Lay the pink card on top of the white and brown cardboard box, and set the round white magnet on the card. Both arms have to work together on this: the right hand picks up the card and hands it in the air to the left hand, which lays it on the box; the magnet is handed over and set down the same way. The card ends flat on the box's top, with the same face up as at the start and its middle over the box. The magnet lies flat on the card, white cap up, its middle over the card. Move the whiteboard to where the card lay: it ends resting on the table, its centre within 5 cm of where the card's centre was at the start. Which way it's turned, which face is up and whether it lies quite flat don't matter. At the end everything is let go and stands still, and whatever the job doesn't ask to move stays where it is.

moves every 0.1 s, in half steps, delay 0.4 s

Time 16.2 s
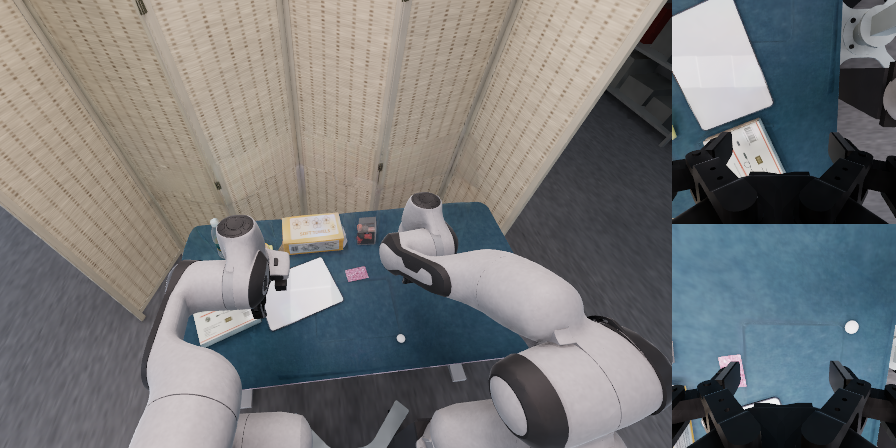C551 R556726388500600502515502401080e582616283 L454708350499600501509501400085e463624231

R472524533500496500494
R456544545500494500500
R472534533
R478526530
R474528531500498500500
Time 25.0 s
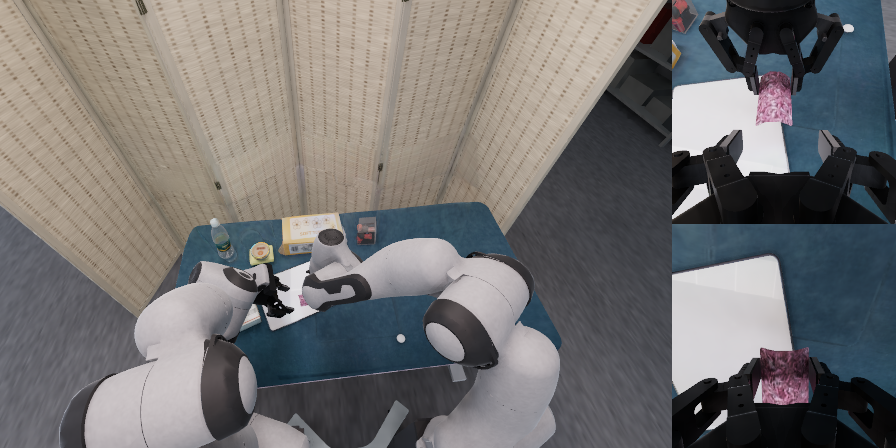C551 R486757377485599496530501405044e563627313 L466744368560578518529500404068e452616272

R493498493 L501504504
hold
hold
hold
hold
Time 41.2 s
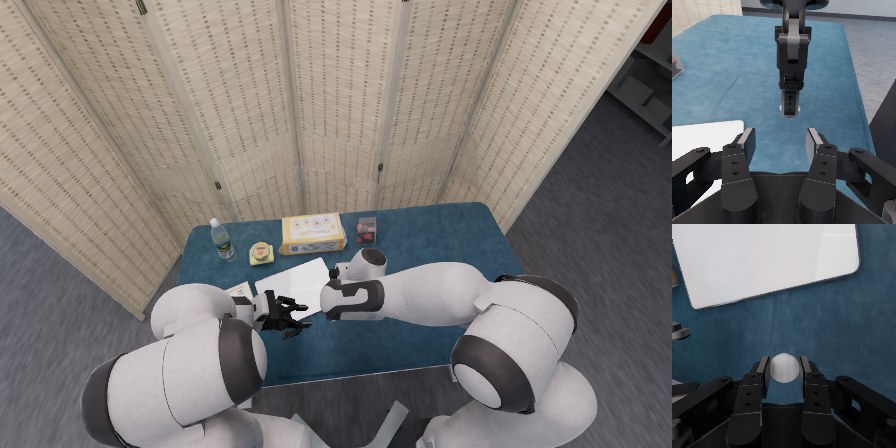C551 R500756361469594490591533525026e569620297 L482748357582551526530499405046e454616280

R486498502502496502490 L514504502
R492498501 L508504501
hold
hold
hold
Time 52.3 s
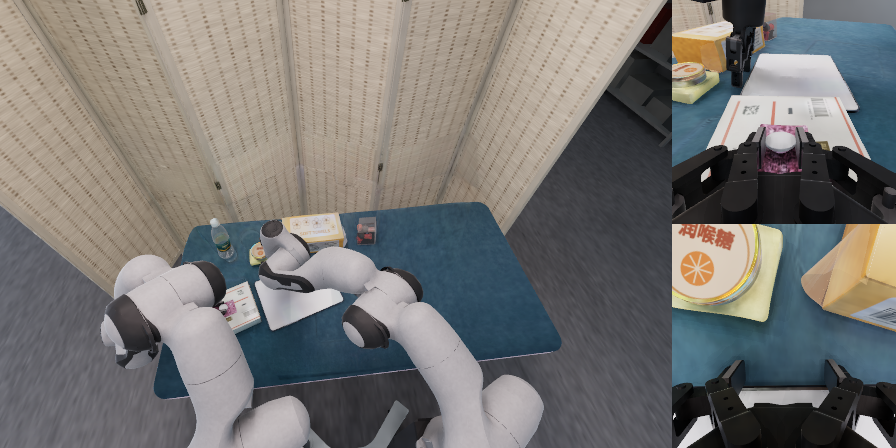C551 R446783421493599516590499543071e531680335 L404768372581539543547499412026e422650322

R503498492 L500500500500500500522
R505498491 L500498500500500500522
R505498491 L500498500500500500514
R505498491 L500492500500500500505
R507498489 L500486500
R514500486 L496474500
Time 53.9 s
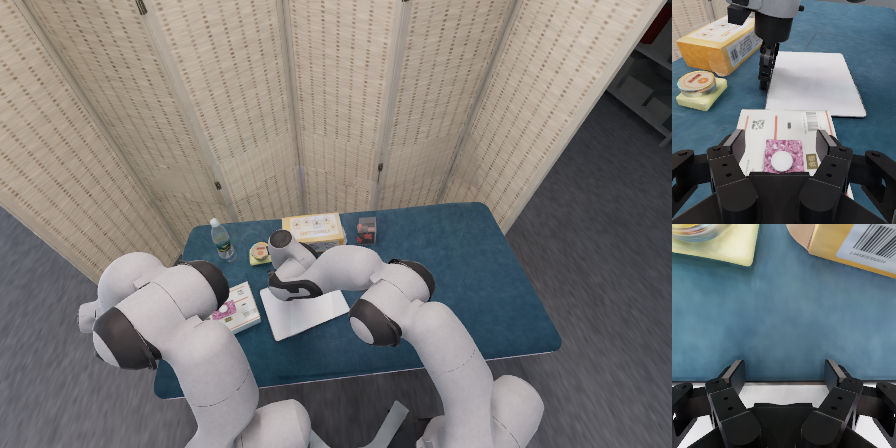C551 R455783409493599515591500541071e535664331 L398749369573556539547500412067e432633309

R514500482 L499494496
R506498497 L500510498
R499496506 L498504502
R497486506500496500500 L498496504
R496478501500490500500
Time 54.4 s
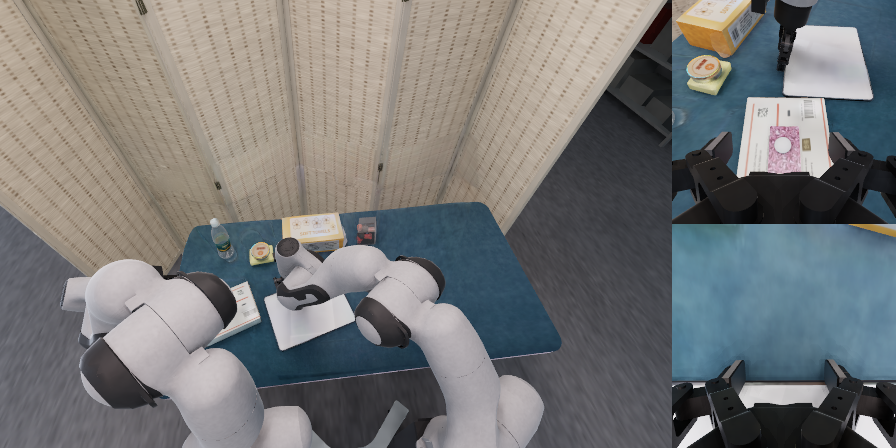C551 R461783403493599515591500541071e538657329 L394739366563571533547500412085e440624297

R497468494500480500500
R498464488498474500500
R493464475498468500500
R488466468498464500500
R485472458498462500500
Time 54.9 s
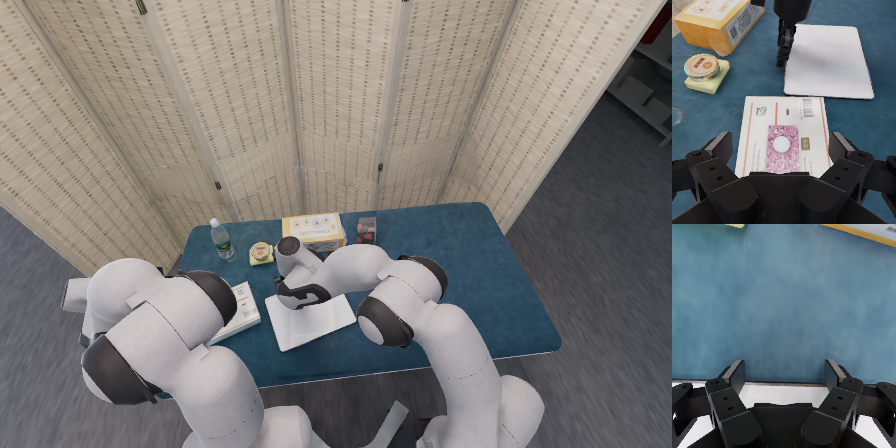C551 R460779403492598516588500548071e539655329 L394739367563571533547500412085e440624298

R485476456498462500500
R486482454500464500500
R484486452500464500500
R482490449500462500500
R482492449498462500500
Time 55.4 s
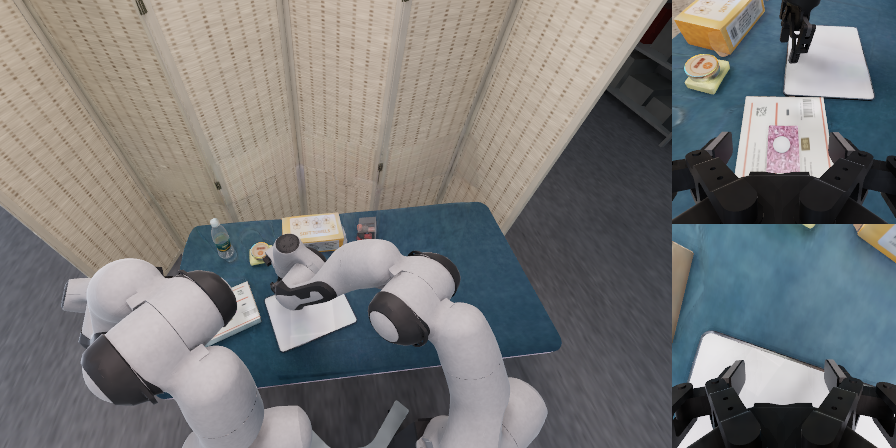C551 R457771394487599511567500574071e544649327 L394739367563571533547500412085e440624298

R482494447498462502500
R481494445498462500500
R483496445500462500500
R480498447500462500500
R484500450500464500500
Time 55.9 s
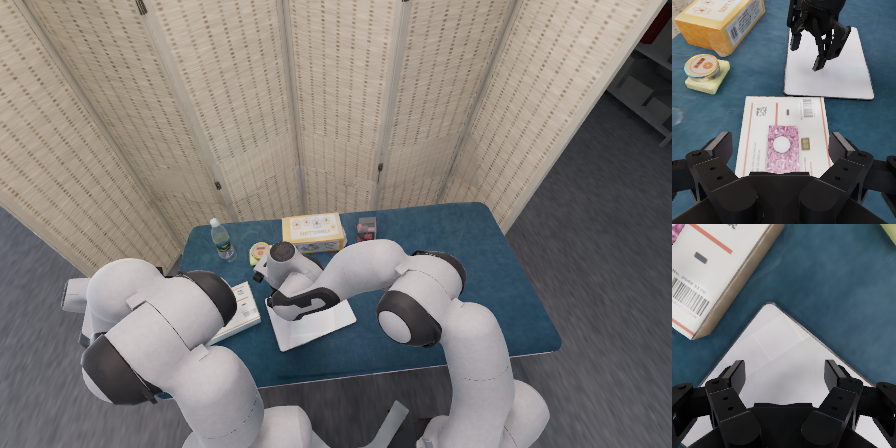C551 R452769380484599506537500593071e546646326 L394739367563571533547500412085e440624298

R484502454498464500500
R483506456498462500500
R485508462498464500500
R491504479500480500500
R494504483500482500500
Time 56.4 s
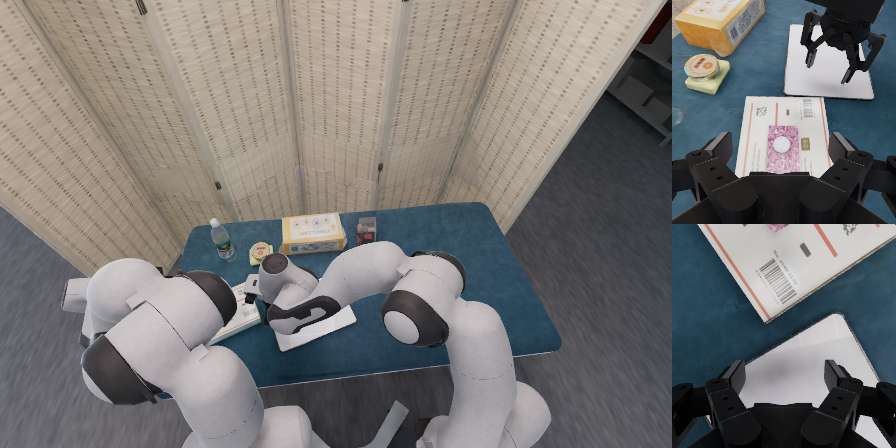C551 R447769366483599501502500600071e547645326 L394739367563571533547500412085e440624298

R494506483500476500500
R493510479498478500500
R495508491498486500500
R496506498498488500500
R496508498500486500500
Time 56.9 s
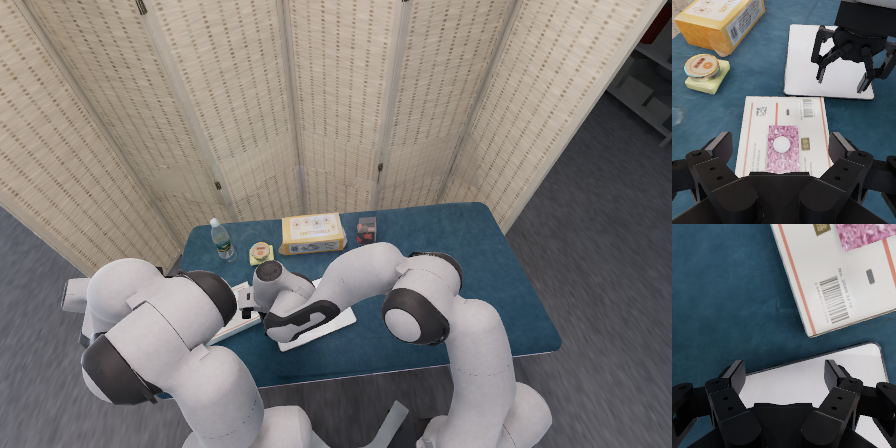C551 R444770358484599496477500597071e547646327 L394739367563571533547500412085e440624298

R495512495500484500500
R495512493500484500500
R494510497498486500500
R498506500498492500500
hold
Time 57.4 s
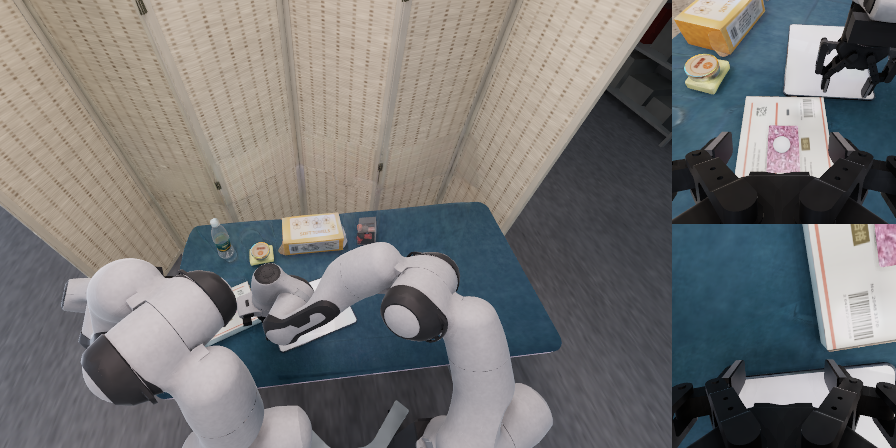C551 R443773356484599494464500593071e546648329 L394739367563571533547500412085e440624298

hold
hold
hold
hold
hold
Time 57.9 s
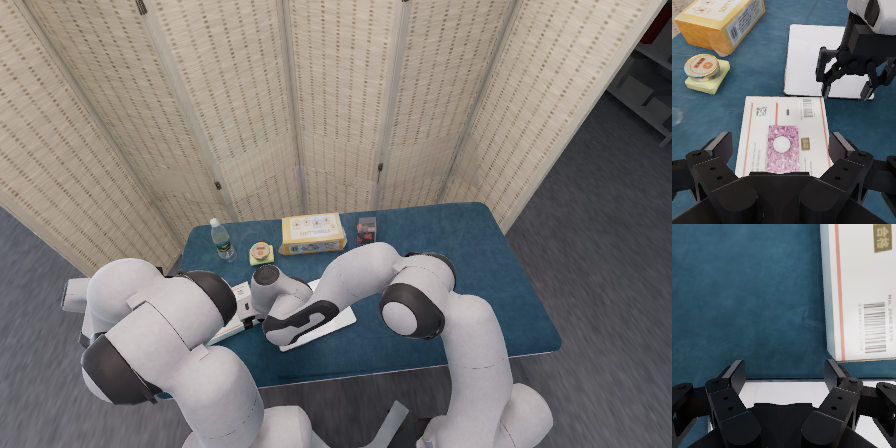C551 R443775355485598492458501591071e546650330 L394739367563571533547500412085e440624298

hold
R502506500
R504510499
R504512499
R502512498
R502514498
R502514498
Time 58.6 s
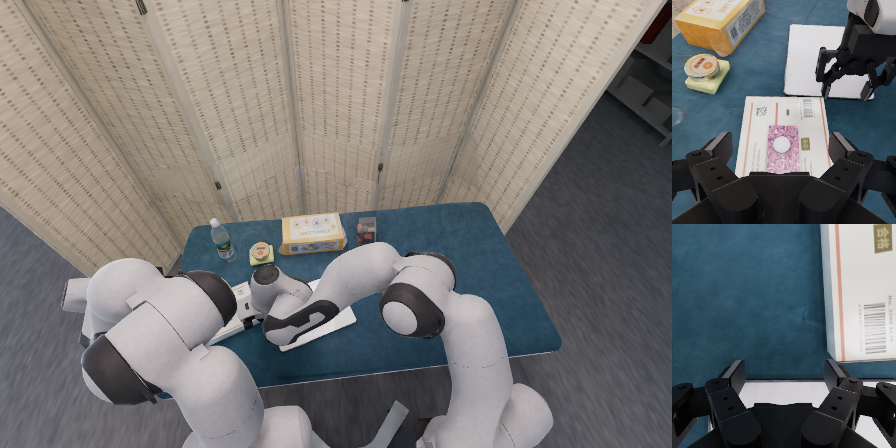C551 R443776355485599492458501591071e546650331 L394739367563571533547500412085e440624298

R502514498
R502512498
R502512498
R500514500
R500514500
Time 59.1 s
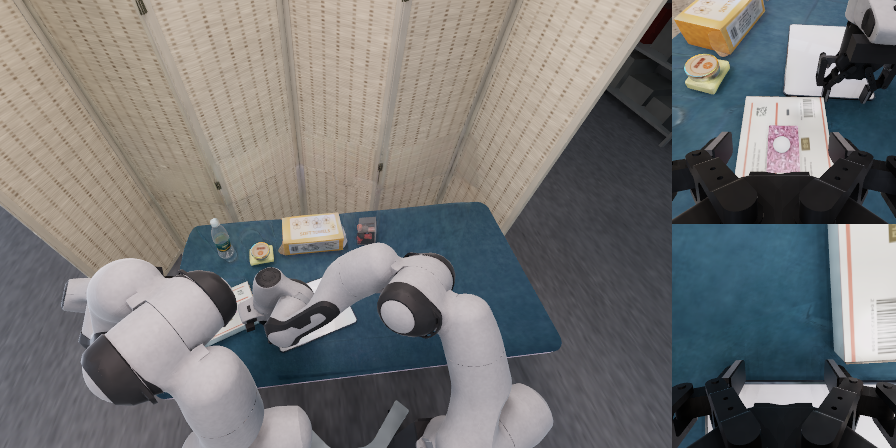C551 R444779354485598492458501591071e546652331 L394739367563571533547500412085e440624298

R500512502
R498510502
R498508502
R498508500
R498508500
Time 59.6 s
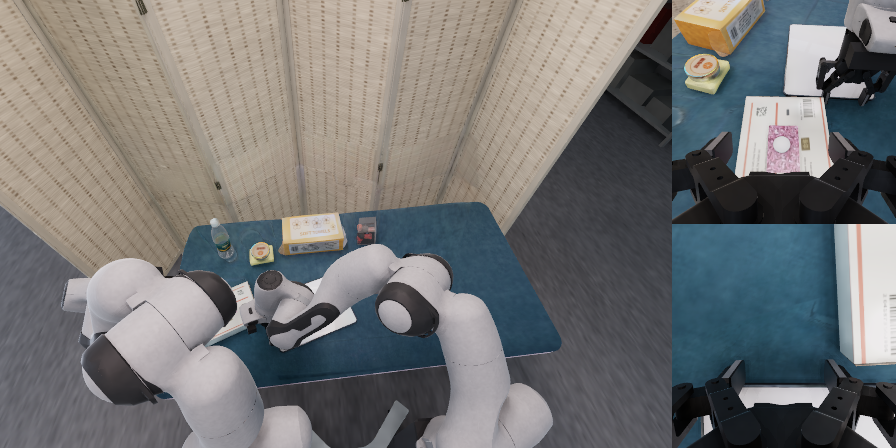C551 R444782354485598492458501591071e545653332 L394739367563571533547500412085e440624298

R498508502
R498508502
R500500500
hold
hold
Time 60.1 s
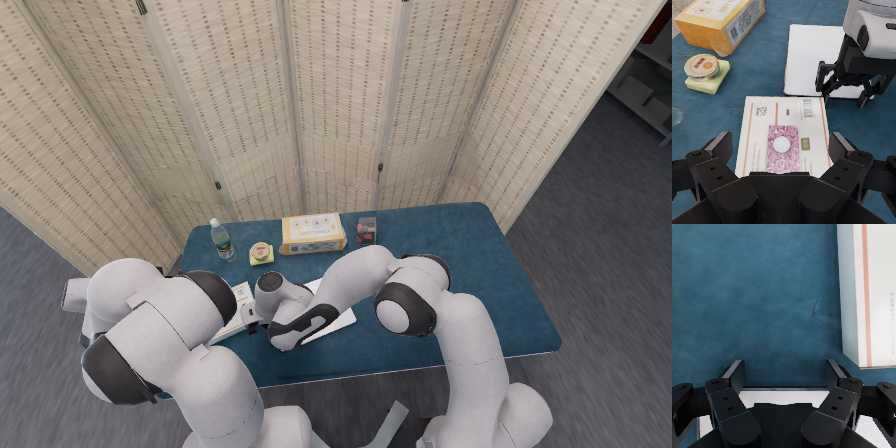C551 R444783354485598492458501591071e544654332 L394739367563571533547500412085e440624298

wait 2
R504500502
R508498503
R511498505
R513498506
R511498507
R513498508
R519498512
R524498517
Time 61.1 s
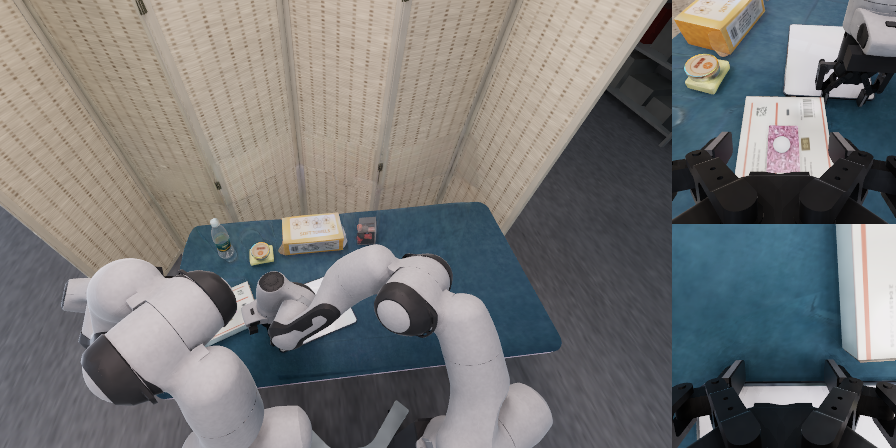C551 R446783355485598492458501591071e545653332 L394739367563571533547500412085e440624298

R530498522
R533498524
R537498527
R539498527
R539498529
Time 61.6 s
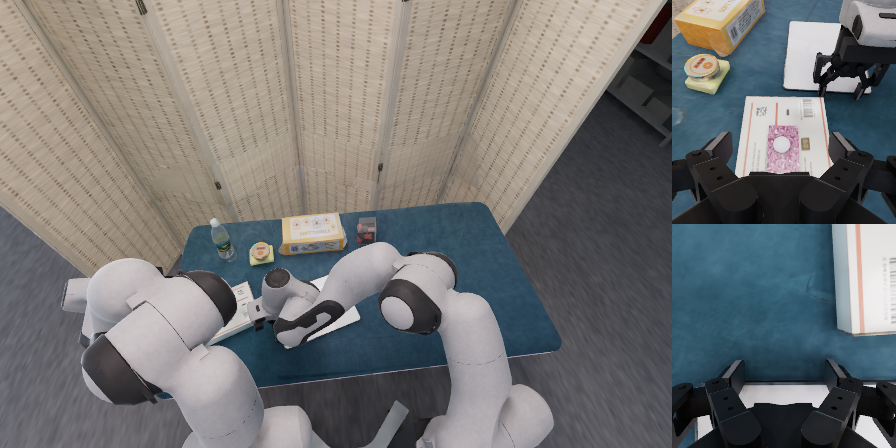C551 R450783359485599492458501591071e548652333 L394739367563571533547500412085e440624298

R539498527
R539498529
R539498529
R539498529
R539498527
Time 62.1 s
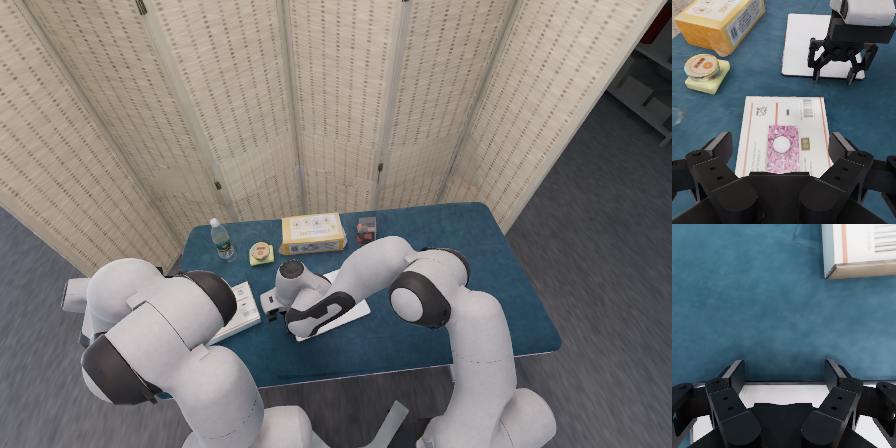C551 R460783366485599492458501591071e554651336 L394739367563571533547500412085e440624298

R539498527
R539498529
R539498529
R537496527
R541498527
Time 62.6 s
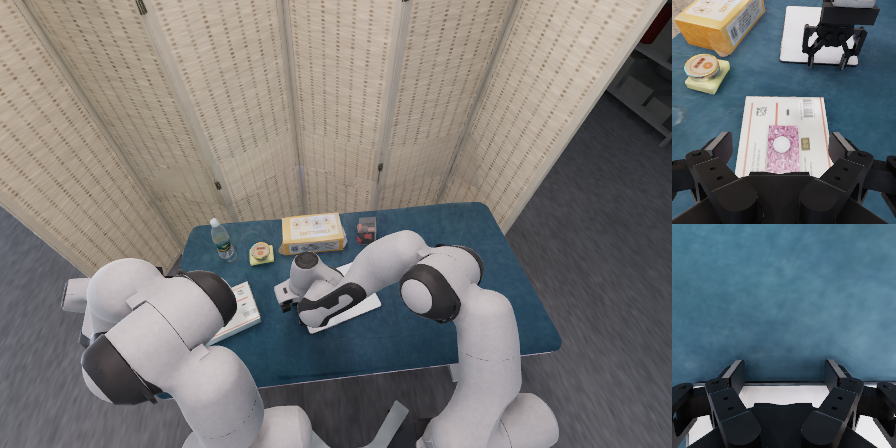C551 R470783374485599493458500591071e560650338 L394739367563571533547500412085e440624298

R541498527
R539498529
R539498529
R537498527
R535498525
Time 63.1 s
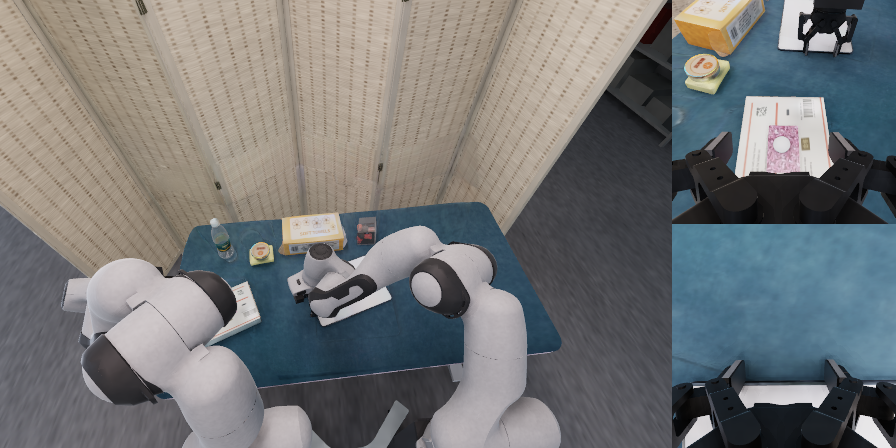C551 R480783382484599493459500591071e566649340 L394739367563571533547500412085e440624298

R524498517
R519498512
R506496503
R496494498
R493480495
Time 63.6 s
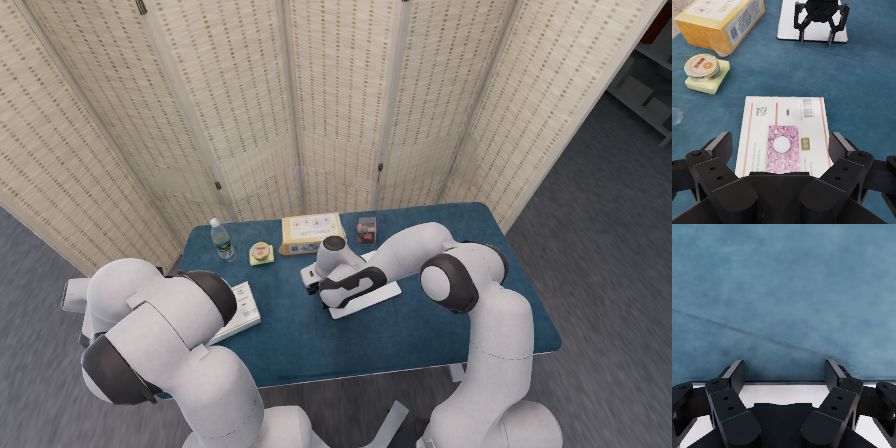C551 R489783389484599493459500591071e571649341 L394739367563571533547500412085e440624298

R492464497
R492440497
R491426493
R487408488500498500507
R485396488500498500507
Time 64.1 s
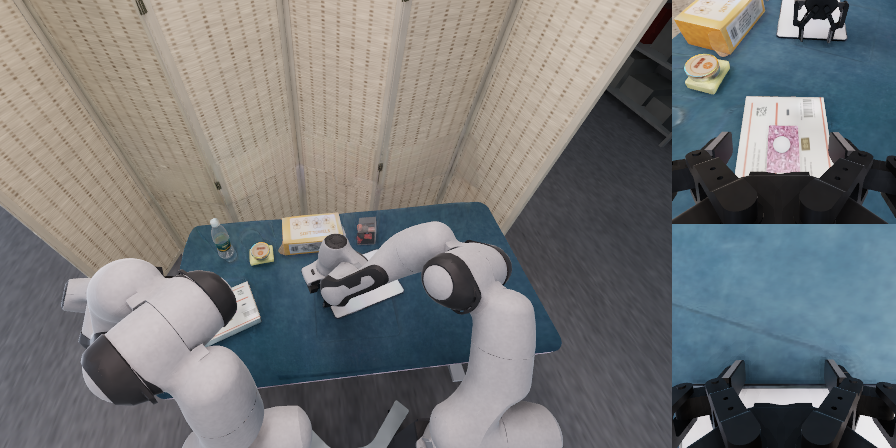C551 R488780390484599493458500591071e573646339 L394739367563571533547500412085e440624298

R486390486498500500511
R486392486498500500506
R493440493
R499484496
R502512498
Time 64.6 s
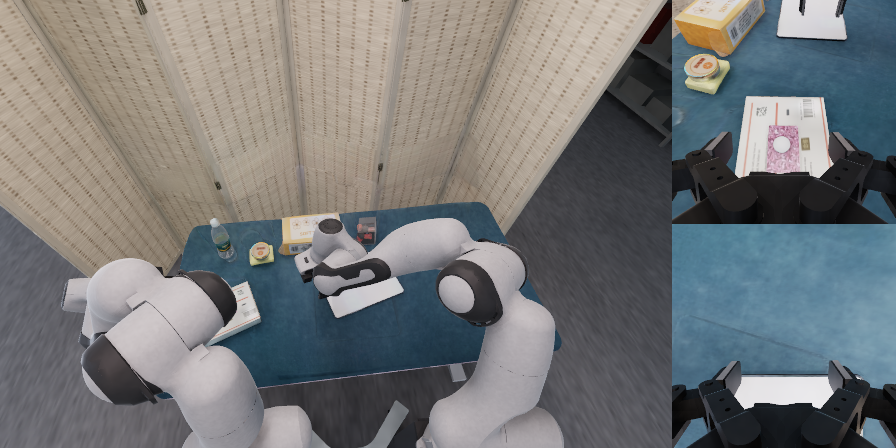C551 R484756388485599493458499591081e575637331 L394739367563571533547500412085e440624298

R500504502
R500496502
hold
hold
hold
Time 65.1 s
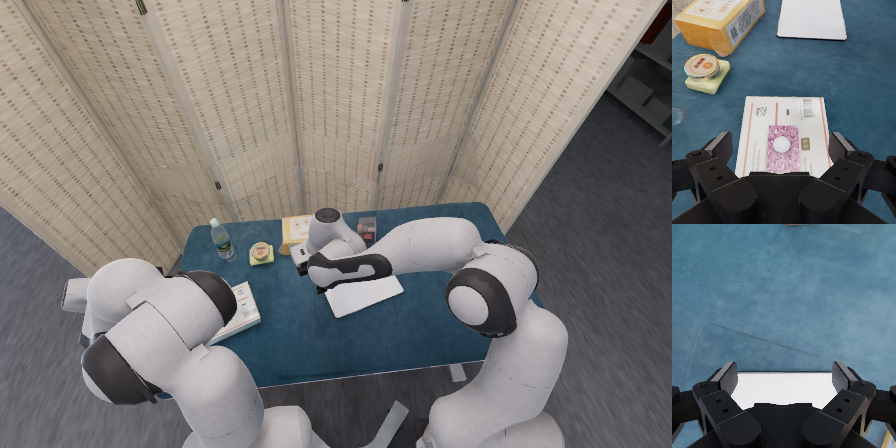C551 R483748387484599493458500591085e575633326 L394739367563571533547500412085e440624298

hold
hold
hold
hold
hold
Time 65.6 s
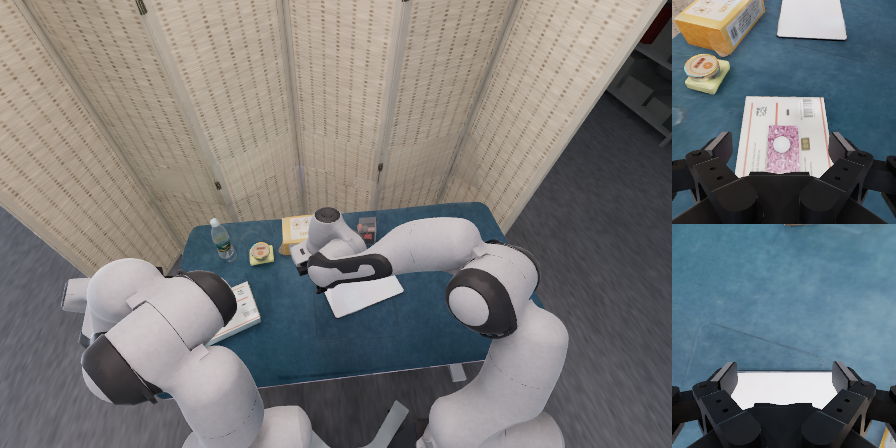C551 R483748387485599493458500591085e575632325 L394739367563571533547500412085e440624298

hold
hold
hold
hold
hold
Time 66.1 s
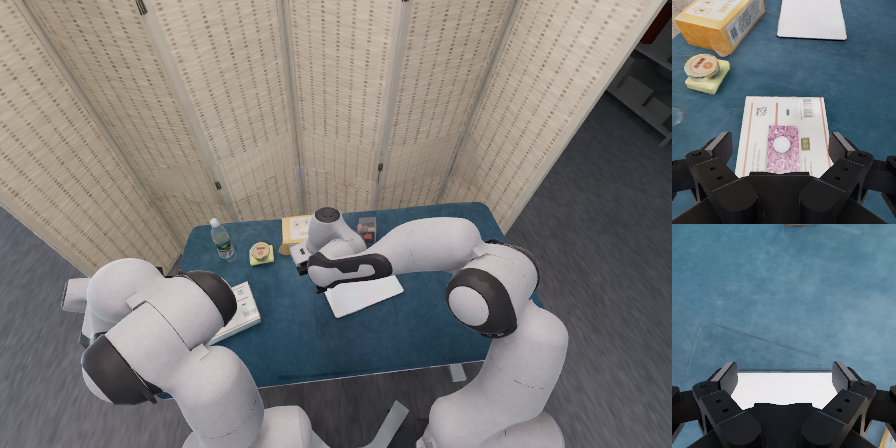C551 R483748387484599493458500591085e575633326 L394739367563571533547500412085e440624298

hold
hold
hold
hold
hold
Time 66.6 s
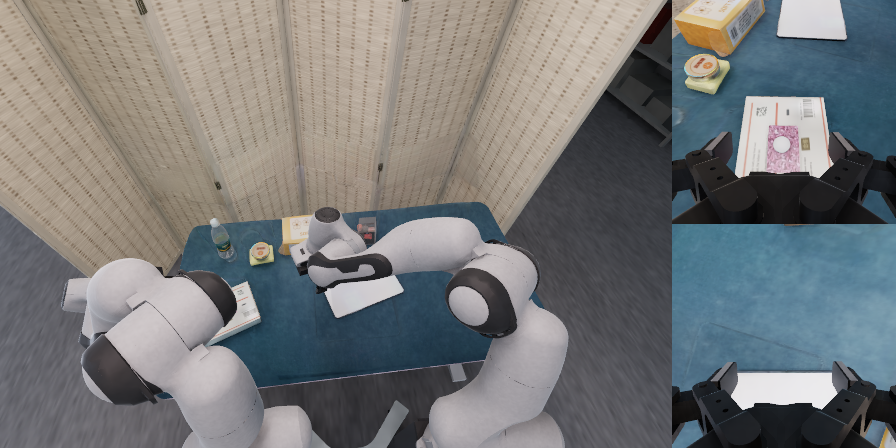C551 R483748387484599493458500591085e575633326 L394739367563571533547500412085e440624298

done
